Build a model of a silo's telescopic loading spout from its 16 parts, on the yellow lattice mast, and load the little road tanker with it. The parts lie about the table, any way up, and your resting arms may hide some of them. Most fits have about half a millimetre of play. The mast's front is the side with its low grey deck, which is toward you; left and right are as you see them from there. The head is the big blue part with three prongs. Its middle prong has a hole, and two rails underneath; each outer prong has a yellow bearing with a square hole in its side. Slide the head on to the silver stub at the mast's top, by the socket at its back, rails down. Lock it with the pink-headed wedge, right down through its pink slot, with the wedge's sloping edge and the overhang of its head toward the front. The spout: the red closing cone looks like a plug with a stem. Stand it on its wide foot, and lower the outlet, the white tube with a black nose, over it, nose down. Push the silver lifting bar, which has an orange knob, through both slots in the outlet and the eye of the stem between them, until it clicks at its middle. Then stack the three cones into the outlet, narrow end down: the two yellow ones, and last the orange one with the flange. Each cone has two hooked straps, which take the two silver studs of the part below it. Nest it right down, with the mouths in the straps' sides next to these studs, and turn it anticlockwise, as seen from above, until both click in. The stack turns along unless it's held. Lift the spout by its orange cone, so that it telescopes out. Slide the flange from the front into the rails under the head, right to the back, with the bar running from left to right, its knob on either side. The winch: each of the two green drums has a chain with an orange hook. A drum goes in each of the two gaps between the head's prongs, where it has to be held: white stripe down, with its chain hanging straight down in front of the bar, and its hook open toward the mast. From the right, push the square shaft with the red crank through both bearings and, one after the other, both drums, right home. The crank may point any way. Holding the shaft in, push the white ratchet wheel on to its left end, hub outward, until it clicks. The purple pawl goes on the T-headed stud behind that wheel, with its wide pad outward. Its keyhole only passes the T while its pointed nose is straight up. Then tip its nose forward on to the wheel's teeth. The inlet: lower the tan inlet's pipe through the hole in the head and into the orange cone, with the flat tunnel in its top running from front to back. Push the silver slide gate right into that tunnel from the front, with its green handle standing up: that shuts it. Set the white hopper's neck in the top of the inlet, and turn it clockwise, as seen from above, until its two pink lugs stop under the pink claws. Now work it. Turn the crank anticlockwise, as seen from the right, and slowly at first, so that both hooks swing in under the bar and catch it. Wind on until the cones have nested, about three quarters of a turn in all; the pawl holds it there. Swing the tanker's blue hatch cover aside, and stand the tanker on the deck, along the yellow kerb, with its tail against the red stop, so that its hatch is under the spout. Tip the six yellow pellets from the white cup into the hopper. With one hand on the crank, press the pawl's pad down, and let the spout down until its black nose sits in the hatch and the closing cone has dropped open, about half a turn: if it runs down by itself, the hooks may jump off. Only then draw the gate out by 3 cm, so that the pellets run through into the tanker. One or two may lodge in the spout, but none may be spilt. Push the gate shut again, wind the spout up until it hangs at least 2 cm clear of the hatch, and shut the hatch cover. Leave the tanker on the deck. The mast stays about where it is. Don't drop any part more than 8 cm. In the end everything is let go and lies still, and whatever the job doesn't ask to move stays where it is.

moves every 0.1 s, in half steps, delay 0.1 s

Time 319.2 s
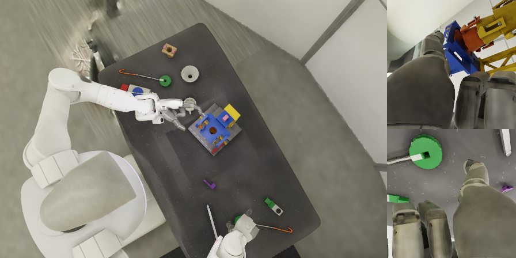C582 R549809192503599489409498458083e487718125 L496777298568505427573509568083e372753328

R505508492
R504506493497500498500
R504506493
R503506495
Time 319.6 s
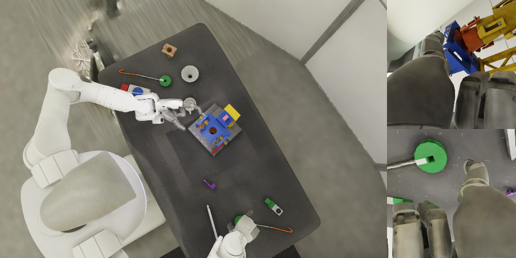C582 R550810191504599487409498458083e487718126 L496777298568505427573509568083e372753328

R503506495498502499500
R503506495
R503506495498500499500 Le496510495
R503506495 Le496510495
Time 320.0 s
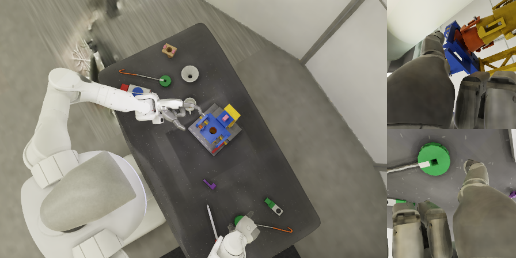C582 R551811190505599486409498459083e488718126 L496777298568505427573509568083e372753328

R504504498498500499500
R502504497497502498500
R503506495
R503506495
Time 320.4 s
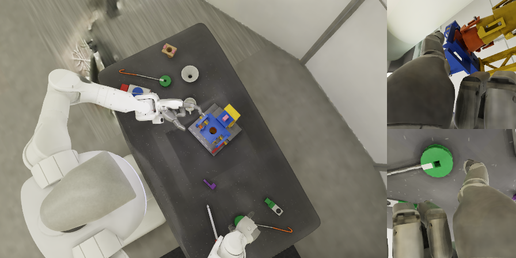C582 R552812189506599484408499460083e488718127 L496777298568505427573509568083e371754327

R503504495498500499500
R502504497
R501504498
hold
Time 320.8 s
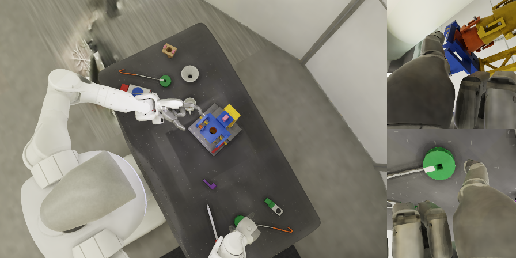C582 R552813188506598483408499460083e488718127 L496777298568505427573509568083e371754327

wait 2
R501508498
R502516497
R502518497
R499518497
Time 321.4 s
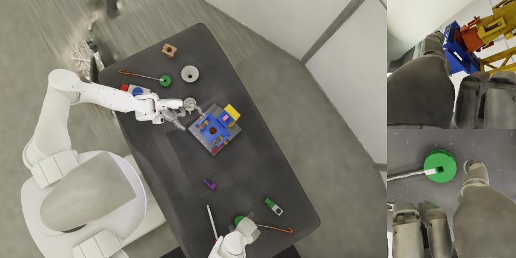C582 R553815187506598483408499460083e489719128 L496777298568505427573509568083e371754327

R499516497
R501514498
R501510498502498501500
R499510497
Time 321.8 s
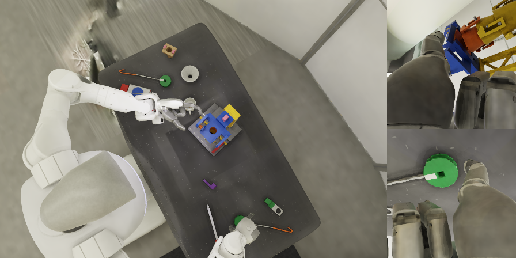C582 R553818187506598484408499460083e490719129 L496777298568505427573509568083e371754327

R499510497
R500510500
R500508500
R500508500
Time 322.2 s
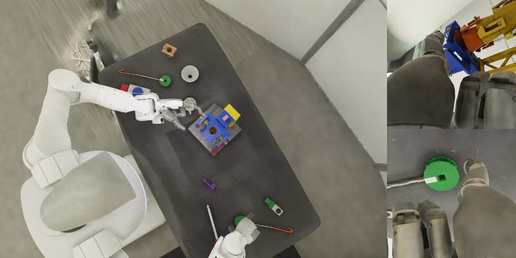C582 R553820186506599484409499459083e490720130 L496777298568505427573509568083e371754327

R500508500
R498508499
R498508499
R500508500
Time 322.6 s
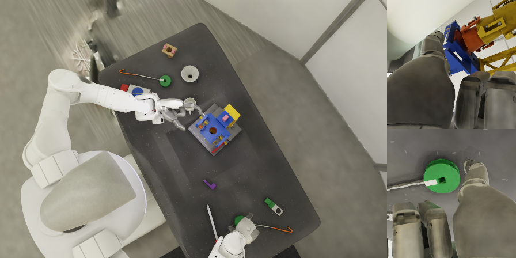C582 R553822186506599484409499459083e491720130 L496777298568505427573509568083e371754327

R500508500
R498508499
R498508499
R501508498
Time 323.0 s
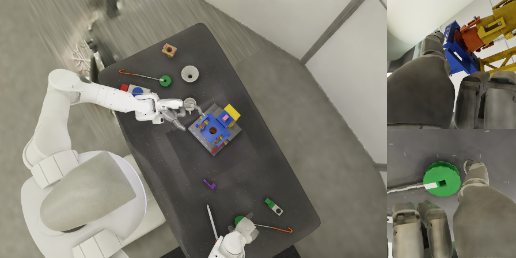C582 R553823186506599484409499459083e491721131 L496777298568505427573509568083e371754327

R500504500
hold
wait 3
R500504500500498500490
R501508498500498500490
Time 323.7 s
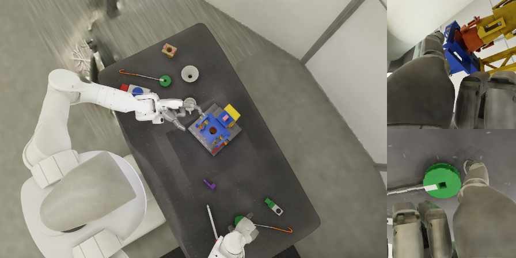C582 R553824186506599484409499459080e492721132 L496777298568505427573509568083e371754327

R501508498
R500506500500500500494
R500508500502500501493
R500508500
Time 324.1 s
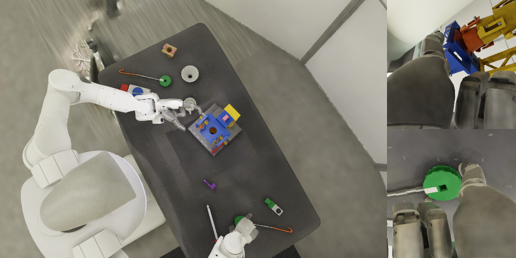C582 R554826186506599484409499458067e492722132 L496777298568505427573509568083e371754327

R500504500
hold
hold
hold
R499500502500500500460
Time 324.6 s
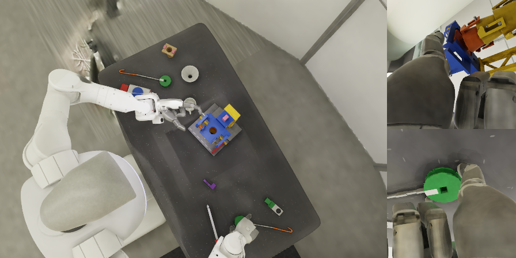C582 R554827185506599485409499459065e492722133 L496777298568505427573509568083e371754327

R499500502500500500460
R500500500500500500460
R500500500500500500460
R500500500500500500460
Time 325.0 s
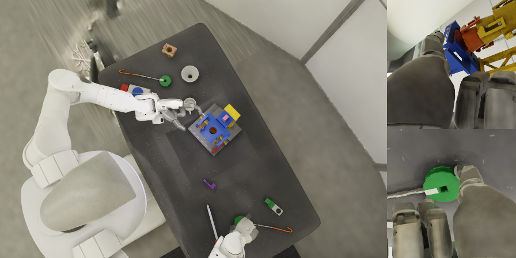C582 R554827186506599485409499458055e492722132 L496777298568505427573509568083e371754327

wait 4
R497472501 L473500487518522490496
R495442504501502503490 L445498474535544482500
R489436517506508513490 L444490473546544480493
R479442532509514520490 L450480470550538478494
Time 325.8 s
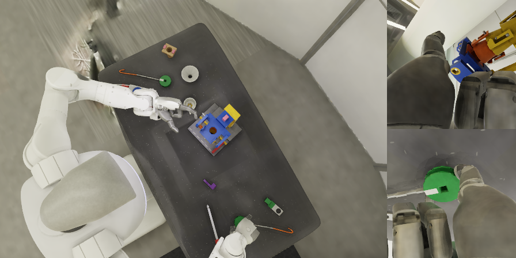C582 R552819187503599485408496460055e490720129 L489776294553513416585491552080e370751329

R476444537509514523490 L464468467555530478491
R477444535509514523490 L477458466558524476494
R475444534509514523490 L491446466562514478492
R475444534509514523490 L502440463565506480494
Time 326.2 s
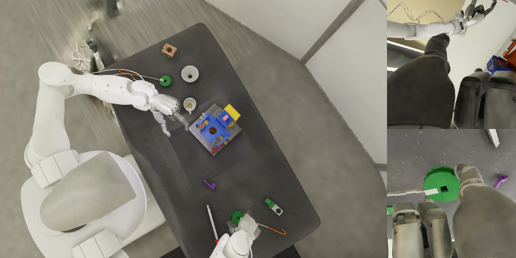C582 R547807194484599493406483469055e489717128 L482769286539542418589461522067e368744331

R477444535509514523490 L512434463566500483491
R477446535509516523490 L519432463565496487494
R474446536511516524490 L528428461568492491491
R474448536510514525490 L534428458568492494494
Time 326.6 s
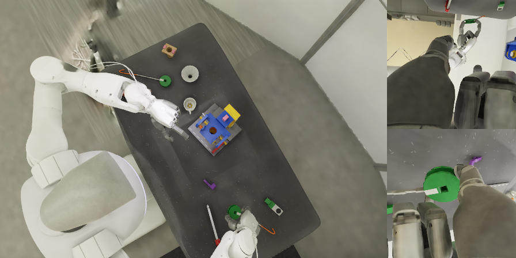C582 R541796202467594504408468478055e488715128 L485756278545572447585447499054e370736333

R474448536508514524490 L538428456567494500490
R474448536509514523490 L540430452568494506493
R473448538511514524490 L542436446567502510492
R473448538510516525490 L543444442565508514495
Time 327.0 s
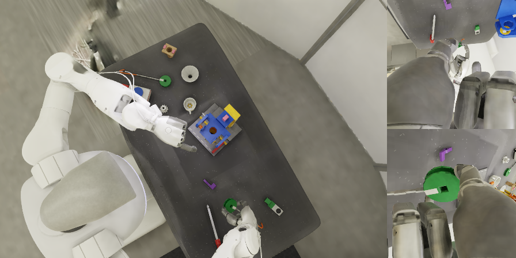C582 R536784210451586515413453485055e489712129 L493742269544589491586455477040e389729333

R473450538510516525490 L535460439561520516500
R472452539510516525490 L529474437557532518500
R471454541510516528490e504470517 L515496443548544514500
R470454543510516528490e502464518 L506512447540554512500e535408454
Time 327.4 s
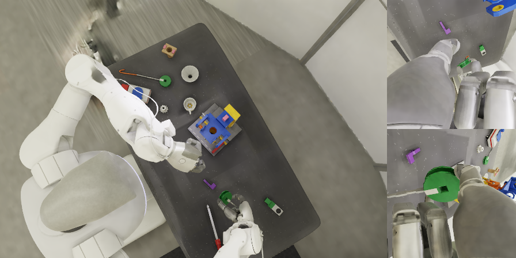C582 R529774218437572528423437491055e490710131 L500735257535590524583482447036e413712324

R472454544511518526490 L495528456531560508500e515428467
R469458544512518529490 L486536460524562504500
R468462546512518529490 L490524479512536503500
R467466548511520531490e500468519 L499506494504508500500e495472490
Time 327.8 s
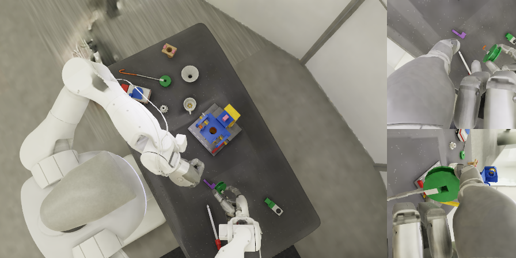C582 R523764228428554544438422493055e490705134 L499741247541587527555500416036e417699318

R464470548513520532490e500468519 Le491468492
R464472553514520533490
R461482553515522536490
R461490553515522536490
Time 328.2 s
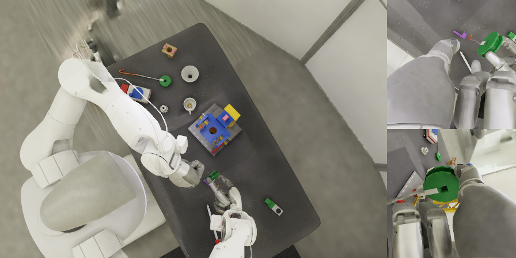C582 R515758239425530560458409493055e491701137 L499742247542587528554501416036e416695316

R461500553515522536490e508486524 Le491476492
R460508555514522538490e510484533 Le489472491
R477504532507512519490
R493504507
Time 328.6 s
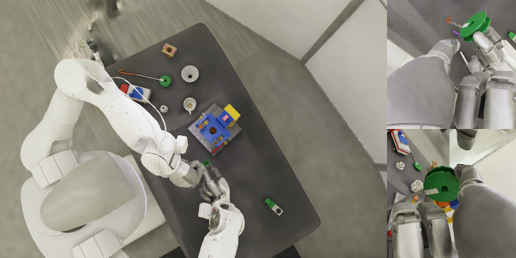C582 R507758250431504573481403488055e492700141 L499742247542587527553501416036e416692315

hold
hold
hold
hold
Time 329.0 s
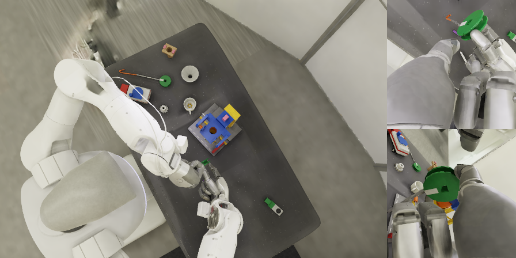C582 R506758251432504573482402488055e492700142 L499742247542586527553501416036e415692315

hold
hold
L503510502
L508520505
L510522507
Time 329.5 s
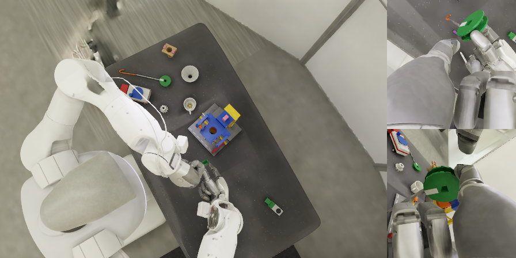C582 R506758251432504573481402488055e492700142 L499743247542586527553501415036e416692315

L508518505e501488491
L508516505e500482488
L507508504
L504508505502500501500
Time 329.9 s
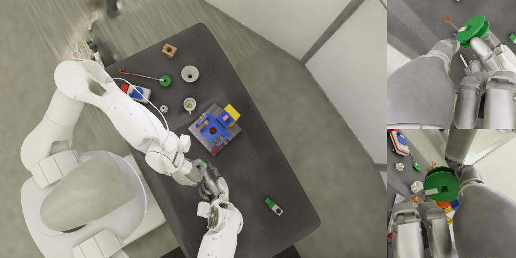C582 R506758251432504573481402488055e492700142 L501747249542587527553501415036e416691314

L504510505
L505512503
L505512503e502488489
L505510503e500484488
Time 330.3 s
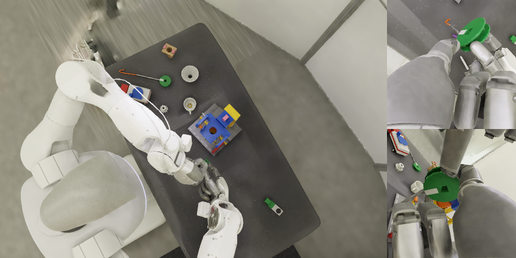C582 R506758251432504573481402488055e492700142 L502749249542587528553502415036e417691314

L505506503
L505508503
L505508503502498501500
L503506502
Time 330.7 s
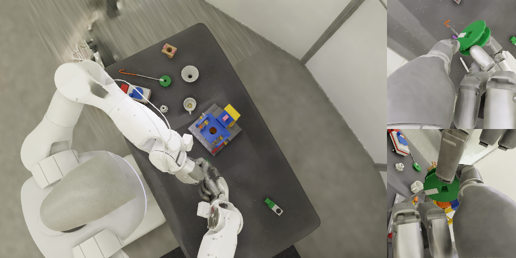C582 R506758251432504573481402488055e492700142 L503751250541587528554502416036e417690313

L503506502
L503506502e498486492
L503506502e498482489
L503504502
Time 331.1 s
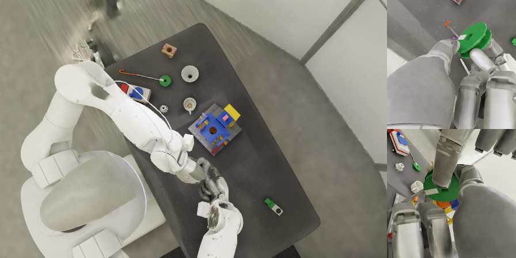C582 R506758251432504573481402488055e492700142 L504752250541587529554502416036e417689311

L503506502
L503506502
L503506502
L503506502
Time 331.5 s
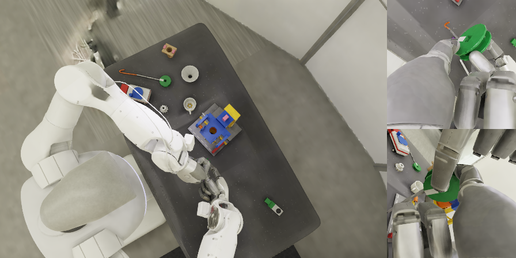C582 R506758251432504573481402488055e492700142 L504753251541587529554502416036e418688311

L503504502e501490491
L501502503502500501465e498488492
L500500500503500499465
L500500500501500498488
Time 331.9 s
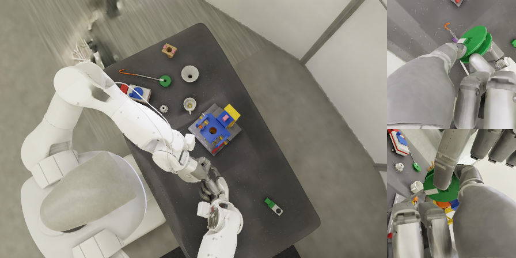C582 R506758251432504573481403488055e492700141 L504754251541587529554503416014e418687310

L500500500500500500488
L500500500500500500488
hold
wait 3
R500500500500500500526
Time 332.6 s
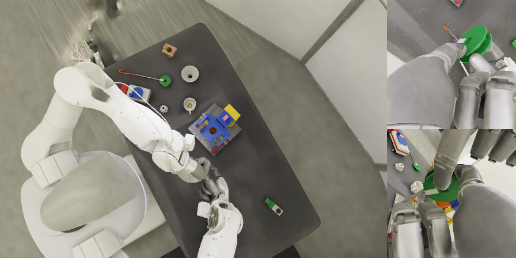C582 R506758251432504573481403488055e492700141 L504754251541586530554503416014e418687310

R500500500500500500526
R500500500500500500523
R500500500500500500505
hold
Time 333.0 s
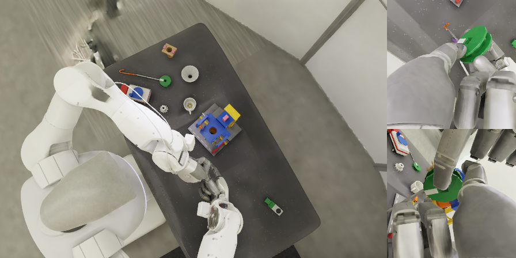C582 R506758251432504573481403488076e492700141 L504754251541586530554503416014e418687310

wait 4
R521498475
R543498452
R546504439499500494500
R542512435499498490500e486488481
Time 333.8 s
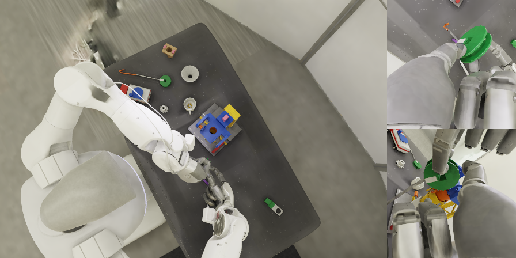C582 R512758244432505573481403488076e491701138 L504754251541586530554503416014e418687310

R529534419497496472491e473490464
R517552408495496452491
R514556404496496447488 L503506509504496493490e495486492
R515556403496496447493 L505514518509492487490e494486494
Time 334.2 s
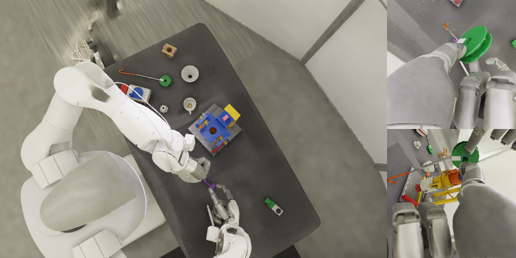C582 R518767226433525570456410490067e484705127 L505754251542586530555503416014e418687310

R514556404497494446490 L505514518510492485490
R515554407495492445494 L506516520511490486490
R514554409493490445490 L506516520511490486490
R517562404490490439493e389648469 L505516518510492485490
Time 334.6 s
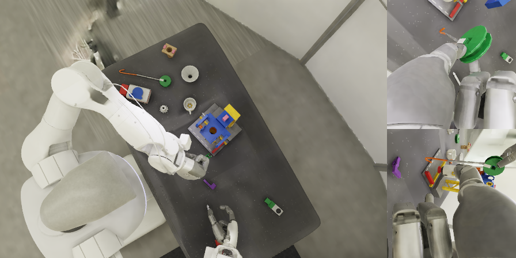C582 R520779206445554564425434490052e468728109 L506757255548578540561503421014e417685309

R515570393483490441491e402562475 L505516518510492485490
R508568396478486445495 L504516519511490486490
R508562400474480448500 L505516518511490486490
R508562403470478450500e449470479 L505516518510492485490
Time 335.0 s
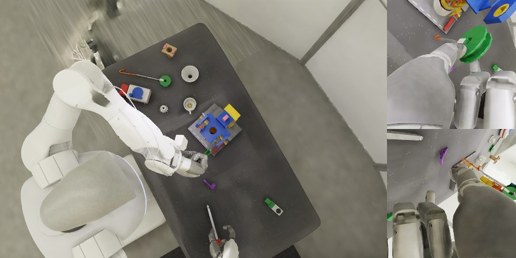C582 R524793184470581549405472487040e449746104 L507761260553569549566502425014e418686309

R510562404464476453500e470442476 L502510511505496492490
R507564404457472456500 L501504503
R503536447475484476500
R499508487495496497500e499486497
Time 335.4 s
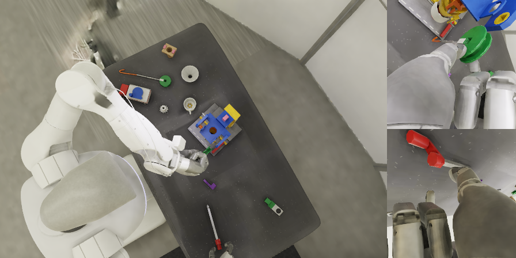C582 R527805165493597523404500474040e441740101 L508762261555564553568501427014e419687309

R500500500e504490498
hold
hold
hold
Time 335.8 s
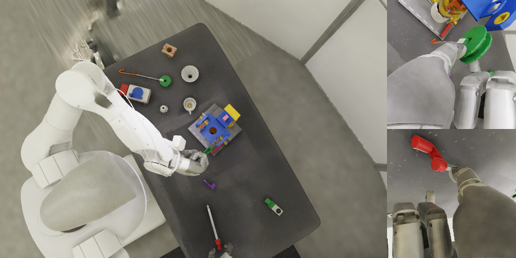C582 R527805164494597522404500473040e442739101 L508762261555564553568501427014e419687309

hold
R498510503 L502500501
R497520505 L501500503
R500522504 L501500503
R500518504e523472498 L502500501501500498490
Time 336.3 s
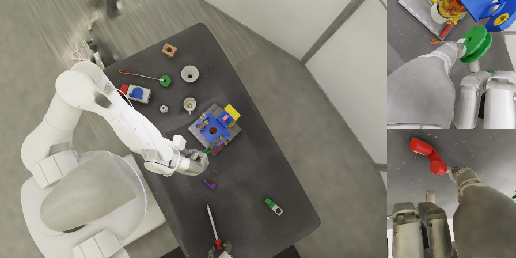C582 R526808165494597522404500473040e443739101 L508762262555564553569501427014e419687309

R500516504e524468499 L502500501
R499514502
R499512502 L502500501
R498512503
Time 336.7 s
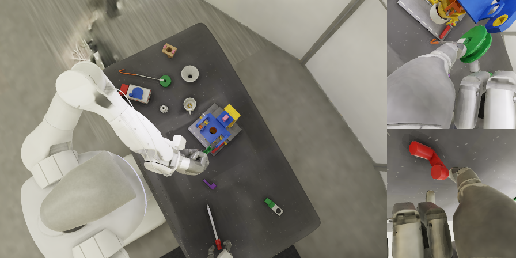C582 R526811165494597522404500473040e446735101 L508762262556563554569501427014e419687309

R501512503e516484501 L502500501
R501510503e518480502
R499512502 L502502501
R499510502
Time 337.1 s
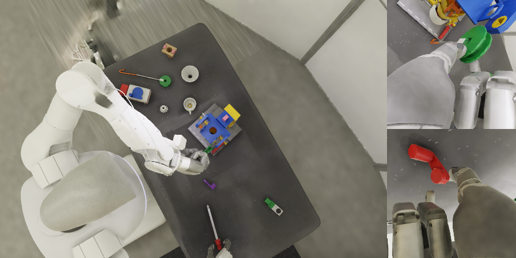C582 R526813166494597522404500473040e449733101 L509762262556563554569501427014e419687309

R499508502
R501508503
R501508503 L500500500
R499506502
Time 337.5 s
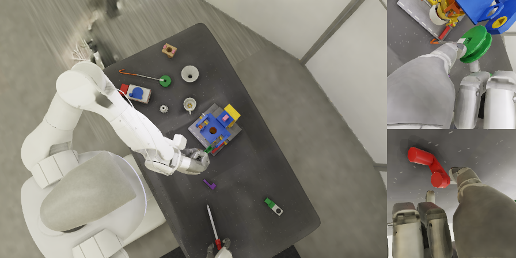C582 R526815167494597522404500473040e450732102 L509762262556563554569501427014e419687309

R500504500
R502506501e512486503 L502500501499500497490
R501506503e515486503 L501500503
R497508501 L501500503
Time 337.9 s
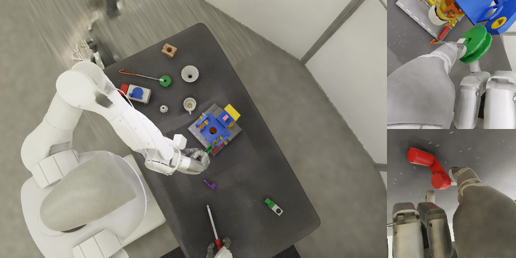C582 R526816167494597522404500473040e452731102 L509762263556563554569500427014e419687309

R500508500
R499508502 L502500501
R499508502 L501500503
R500506500
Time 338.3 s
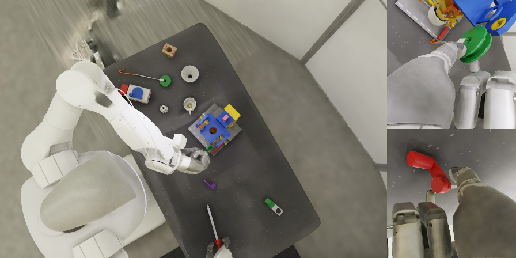C582 R526818167494597522404500473040e453730102 L509762263557563554569500427014e419687309

R500502500500502500461
R500500500500502500461
R500500500500500500485
R500500500500500500485
